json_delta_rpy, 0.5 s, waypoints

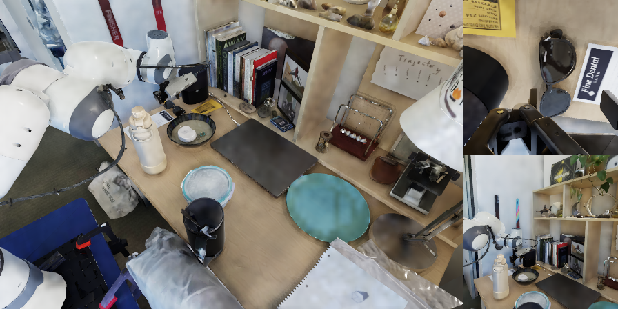R 687 465 73, 11 24 -96, -99 -9 -13, 68. Camera 273 -454 744, 44 53 -72, 77 -64 0

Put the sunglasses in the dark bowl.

{"arm": {"position": {"x": 7.7, "y": 9.9, "z": -3.4}, "rotation": {"roll": 0.7, "pitch": -0.9, "yaw": -0.4}, "grip": 0.77}}
